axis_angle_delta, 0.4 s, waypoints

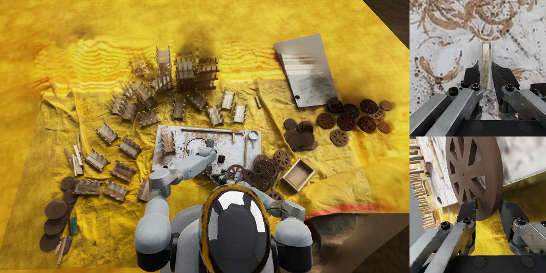R 380 45 312, 41 72 -55, -28 -48 -83, 25. L 554 18 328, 41 -8 -91, -19 -98 0, 15. Camera 52 57 1806, 38 0 -93, 1 -100 0

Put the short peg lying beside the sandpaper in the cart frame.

right position: 0.2 0.1 1.0; rotation: -0.13 -0.98 0.17 0.5; gripper: 0.0
left position: 0.0 -0.2 1.0; rotation: 0.18 -0.95 -0.24 0.1; gripper: 0.0
